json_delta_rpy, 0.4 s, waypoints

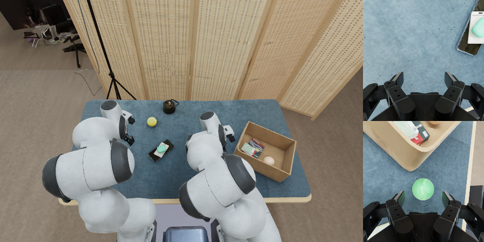R 361 -217 112, -20 -40 -89, -93 -20 30, 71. L 419 352 145, -1 0 -100, -46 -89 0, 78. Camera -136 39 1189, 56 -1 -83, 1 -100 2

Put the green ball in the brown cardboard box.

{"right": {"position": {"x": -5.4, "y": 0.3, "z": -10.1}, "rotation": {"roll": 2.3, "pitch": 1.1, "yaw": 1.3}}, "left": {"position": {"x": 0.3, "y": 0.0, "z": -0.7}, "rotation": {"roll": 0.1, "pitch": 0.0, "yaw": 0.1}}}
